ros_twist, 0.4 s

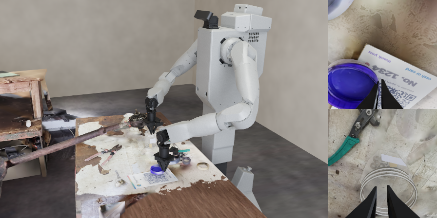R 440 -89 101, -2 1 -100, 98 21 -2, 15. L 485 256 25, 0 0 -100, -50 87 1, 4. Camera 1023 1692 948, -33 -88 -34, -94 35 0

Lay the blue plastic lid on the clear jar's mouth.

right_twist: {linear: {x: 0.029, y: 0.019, z: 0.118}, angular: {x: 0.74, y: -0.13, z: 0.13}}
right_gripper: {position: 0.068}
left_twist: {linear: {x: -0.035, y: -0.079, z: 0.147}, angular: {x: -0.37, y: 0.39, z: 0.28}}
left_gripper: {position: 0.000}
